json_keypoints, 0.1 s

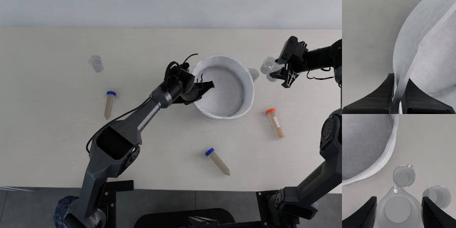R 433 -340 185, 34 43 -84, 86 -51 8, 51. L 378 -56 111, 15 -25 -96, 20 -94 27, 9. Camera 4 37 959, 35 -1 -94, -7 -100 -2
{"right": {"points": [393.0, -391.6, 286.1, 402.7, -322.2, 182.4, 463.7, -358.6, 188.3]}, "left": {"points": [360.1, -26.6, 226.2, 380.9, -69.7, 115.2, 375.0, -42.5, 107.3]}}

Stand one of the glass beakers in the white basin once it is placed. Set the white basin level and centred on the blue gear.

{"right": {"points": [393.1, -391.5, 286.3, 407.1, -324.8, 182.9, 459.4, -356.0, 187.9]}, "left": {"points": [366.2, -20.6, 229.9, 378.9, -63.3, 118.0, 373.1, -45.0, 112.1]}}
